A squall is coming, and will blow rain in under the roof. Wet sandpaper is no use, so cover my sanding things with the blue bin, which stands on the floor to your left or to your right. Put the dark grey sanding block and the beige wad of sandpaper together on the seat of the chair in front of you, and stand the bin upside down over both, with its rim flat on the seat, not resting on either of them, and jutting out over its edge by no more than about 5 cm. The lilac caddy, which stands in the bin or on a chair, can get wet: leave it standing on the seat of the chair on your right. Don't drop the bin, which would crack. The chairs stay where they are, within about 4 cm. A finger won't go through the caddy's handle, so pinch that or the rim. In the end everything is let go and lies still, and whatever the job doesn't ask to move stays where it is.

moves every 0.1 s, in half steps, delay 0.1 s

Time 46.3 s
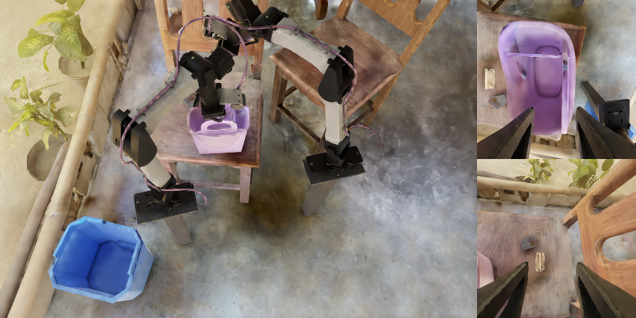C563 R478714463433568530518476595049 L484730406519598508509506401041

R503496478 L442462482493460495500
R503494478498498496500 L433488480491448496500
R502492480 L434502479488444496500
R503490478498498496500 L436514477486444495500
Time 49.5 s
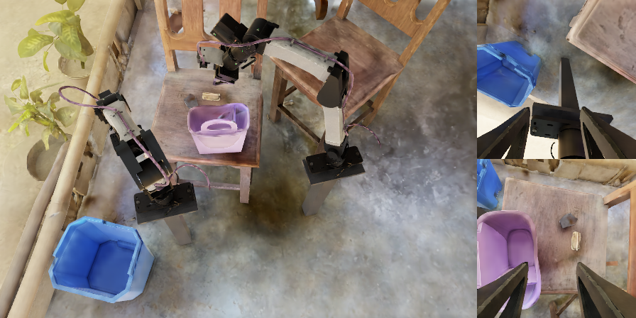C563 R480721437450585514503485599049 L411763388499600492591504542049

R507478486 L482510490497484505500
R509478484500500500500 L482510490497484505500
R507478486 L485508490497484505500
R508478488 L490504493498488503500
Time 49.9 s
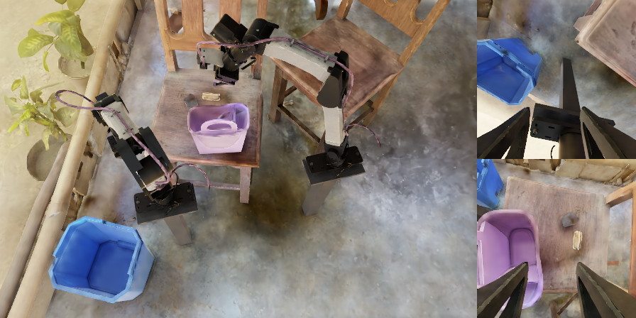C563 R480721435450586514502486599049 L408764387498600491588506547049

R508480491 L495502494498490503500
R507482493 L496502495499494502500
R507482493 L497500493499494502500
R507482493 L499500494499494502500
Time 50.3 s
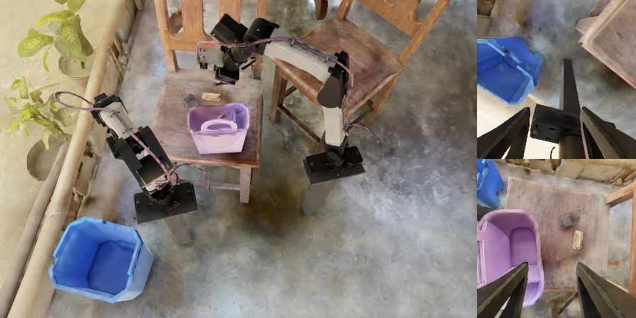C563 R480721435451586513502486599049 L408765387498600491587507549049

R506484495 L499500494
R505486496 L501500496
R504488498
R504490498
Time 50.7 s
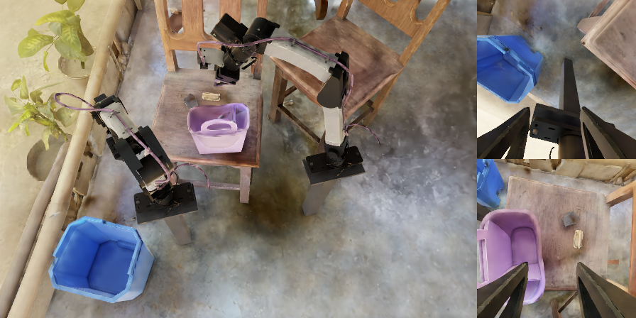C563 R481720434451586514503486599049 L407765386497599490586507551049

R501492498
R501492498
R503492499
R503492499
R501494498
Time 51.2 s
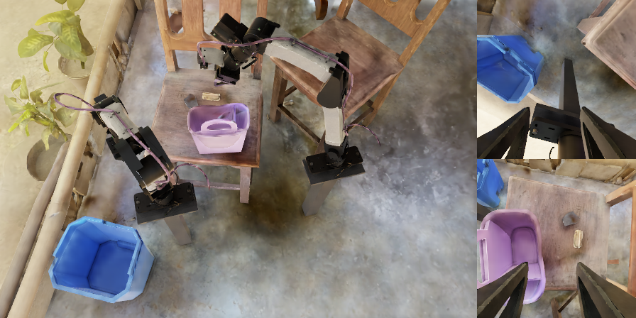C563 R481719434451586514503486599049 L407765386497599490585508552049

R501496498
hold
hold
R499504502
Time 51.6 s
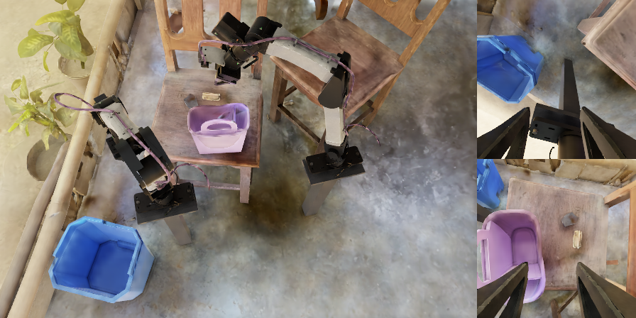C563 R481718434450585514503485599049 L407765386497599490585508552049

R499504502
R499504502
R499504502
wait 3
R500504493499500497500 L478514490498484503500
R500506483498498496500 L458528480495468507500
R503508475497498493500 L438540474493456510500
R504510469494498491500 L428546477493452514500
R509510470495498489500 L423548481493452517500
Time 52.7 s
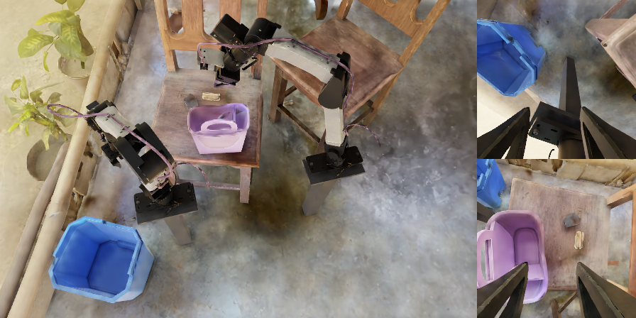C563 R481718432450586513501486599049 L402769381498599486575510565049

R509510470495500489500 L420548481495450518500
R508508471495500489500 L417548479495450521505
R508506471495500489500 L417548476495450521505
R508506474495500489500 L418548475494450523500
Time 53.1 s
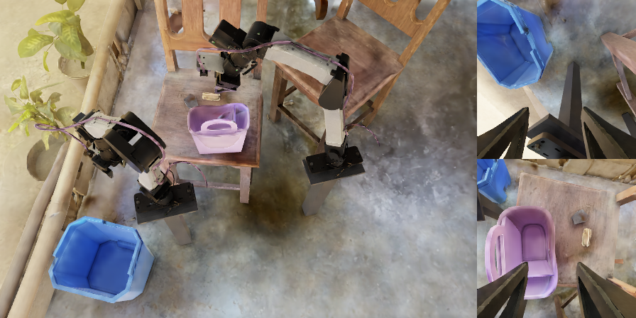C563 R482719427454588510499488599049 L392776376497598481555518582052

R507510473495500489500 L416550473494450523500
R507516473494500488500 L415550472494448523500
R507516473494500488500 L413550471494448523500
R505516475494500488500 L408546471495448525500
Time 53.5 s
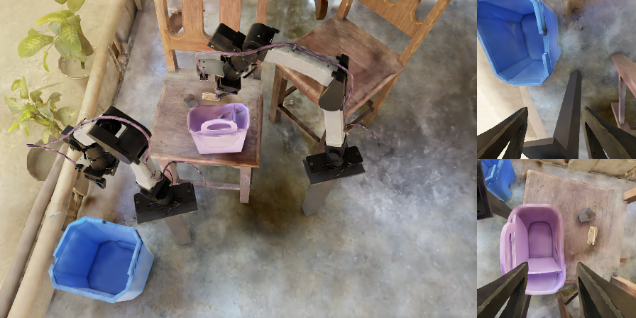C563 R482719422456589508498490599049 L383784370497597475531524592054

R504516473495500487500 L403542472495448528500
R504516473495500487500 L401542470496448531500
R503520475495500487500 L402544469494448530500
R505524479495500487500 L405546465494448530500
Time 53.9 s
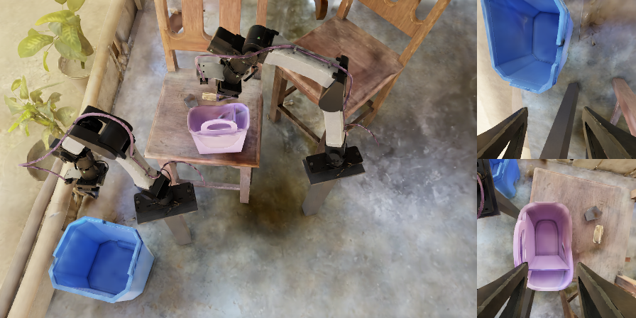C563 R483718418457590506496492600049 L372792363497596471503529596054

R504526481496500485500 L403546464492448529500
R502524487495500487500 L427530476495462525500
R500524486495500487500 L428532474493462524500
R501524484495500487500 L428536470493458524500
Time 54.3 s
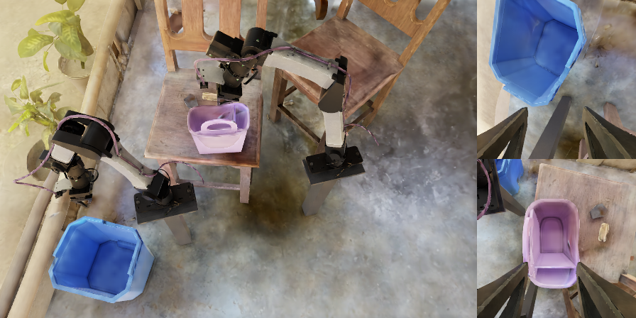C563 R484719415460592504495493600049 L362798358495594467478531592054

R502522487496500488500 L438532474495466518500
R501522484496500488500 L437536468494464520500
R501522484496500488500 L434538466494460523500
R501520488496500488500 L441534473494468520500
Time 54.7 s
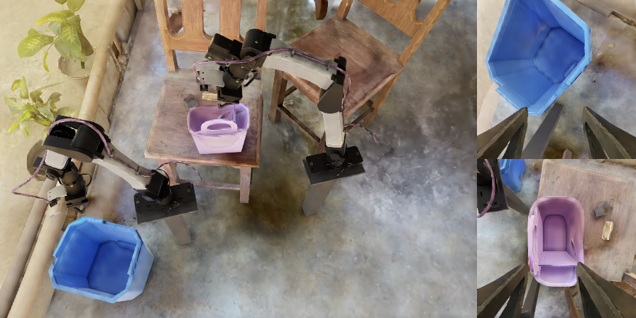C563 R484720412462592503495495600049 L355803354495593465460530586054

R500522486496500488500 L440540468494464520500
R500522486496500488500 L437542464492460521500
R502522487496500488500 L445534471495468518500
R501522488496500488500 L444540466494464520500
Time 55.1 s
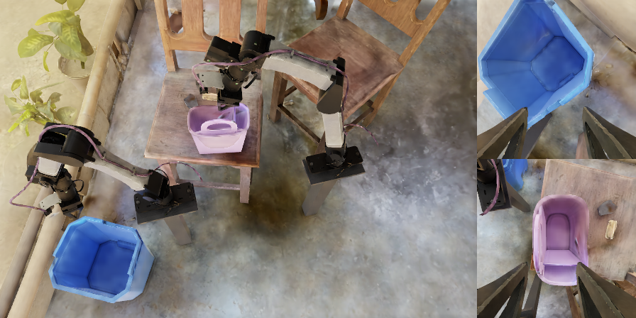C563 R484720410464593502494496600049 L347809349494592462442528577054

R501522488496500488500 L441542462494460520500
R500520490498500489500 L448538469493466517500
R501522488498500489500 L447544464494462520500
R501520488498500489500 L450546460494460520500
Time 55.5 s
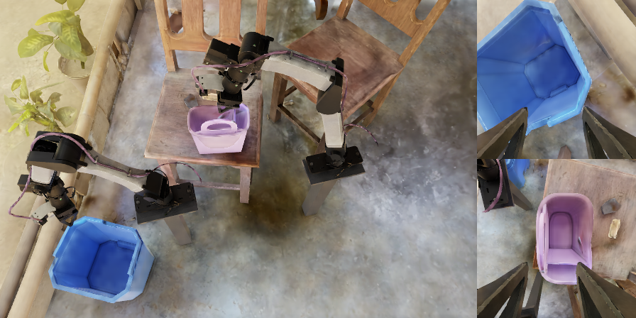C563 R485720408465594501494497600049 L340814344494591460428524565054

R500520493498500489500 L454538468493468517500
R500520493498500489500 L453542465494466520500
R500522493498500489500 L458540466495466518500
R501522491497500491500 L456540469495468518500
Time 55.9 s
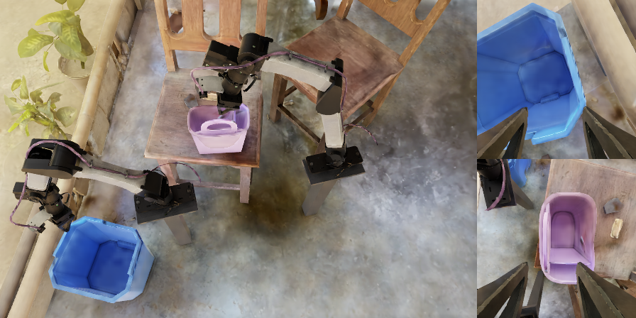C563 R485720407466594500493497600049 L334819339494591458416518552054

R501522491497500491500 L461540468494470515500
R501522491498500489500 L471534472494474513500
R501522491496500488500 L472532478494476513500
R501522491496500488500 L479530478493480510500
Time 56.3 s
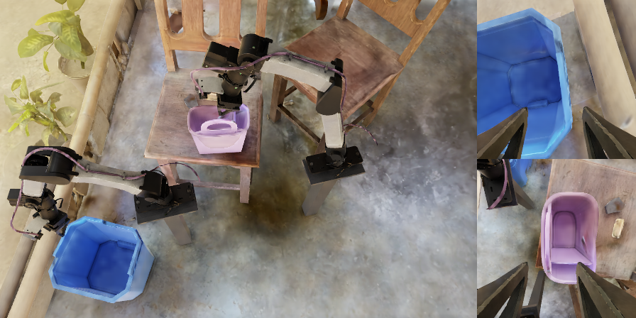C563 R485721406466594500493498600049 L328823335493590457409512539054

R501522496498500489500 L485526483494484508500
R501522496498500489500 L487526484494486505500
R500520493497500491500 L486526485495488507500
R501520491497500491500 L484526484495488507500
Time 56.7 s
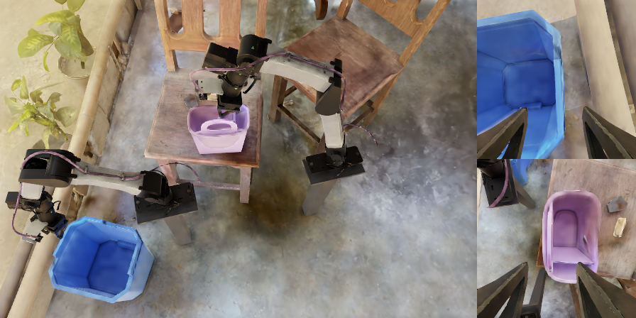C563 R485721405468595499493498600049 L325825333493589456406508532054

R501518491497500491500 L489526485495488504500
R502514494498500492500 L489526485495488504500
R501514496497500493500 L494522488496492502500
R499512497499500494500 L501520491496494499500
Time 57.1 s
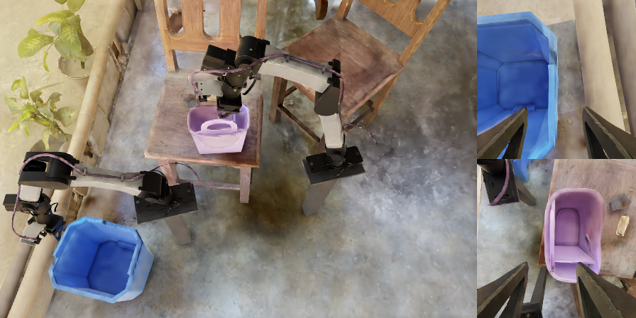C563 R485722404469595499493499600049 L323826332492589455404505527054

R499512497 L505518493496496499500
R499512497499500494500 L503520495
R499510497 L503520495
R501508498 L503518495
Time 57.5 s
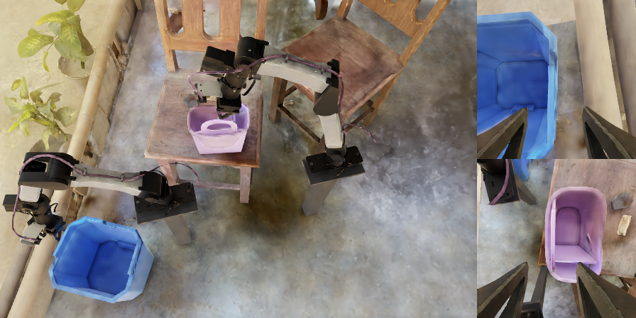C563 R485723404471596499493499600049 L323827331492589455404505526054

L503516495
L498508496
L494500498
L491498499
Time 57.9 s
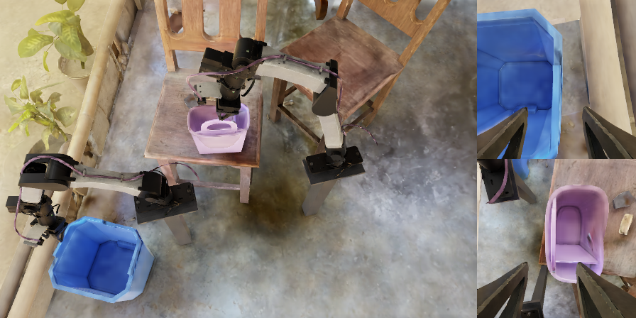C563 R485724404472596498493500600049 L324829331494589454403507525054

L494498501
hold
hold
hold
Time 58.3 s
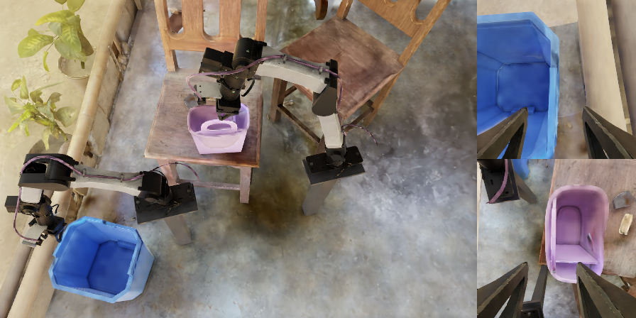C563 R485724404472596498493500600049 L323829330493588453403505525054

hold
R497514501
R494530501
R490546500499498502500
R482544502498498506500
R477534501498498513500
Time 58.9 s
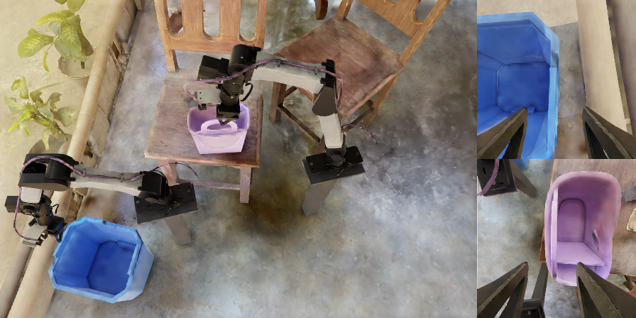C563 R486732404478598497493501600049 L323829330493588453403505525054

R473524501500498517500
R476518500500498517500
R476510500500498517500
R478504500500498517500
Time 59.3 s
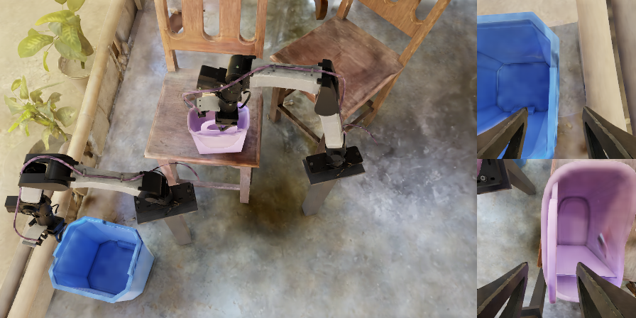C563 R485740404478598497493501600049 L323829330493588453403505525054

R481498499500498514500
R484490499500498514460
R487482498499498512460
R490482498499498512469
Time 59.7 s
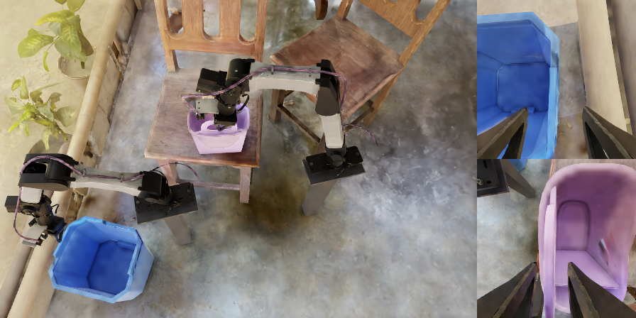C563 R483743404476597498493501600020 L323829330493588453403505525054

R492482497499498509491
R494482498499498509493
R494482498499498509493
R492482497499498509493
R492478497499498509493
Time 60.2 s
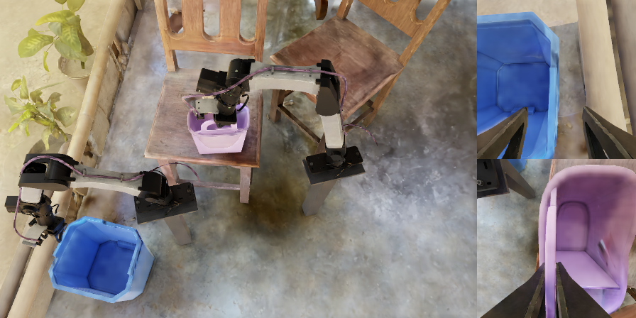C563 R483743404476597498493501600008 L323829330493588453403505525054

R493476500499498509493
R496466502501500506493
R495456504
R497444505
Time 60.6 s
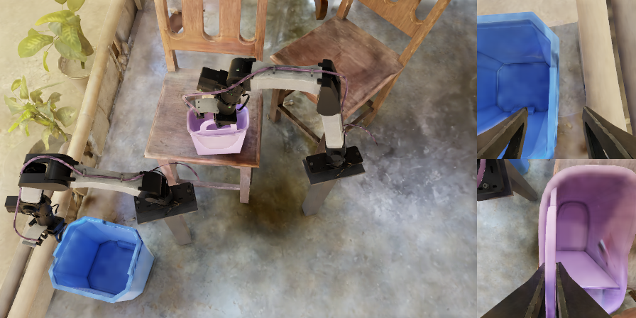C563 R483741403474596496492502600008 L323829330493588453403505525054

R498444503
R503468502
R506492502
R506510502501500491493
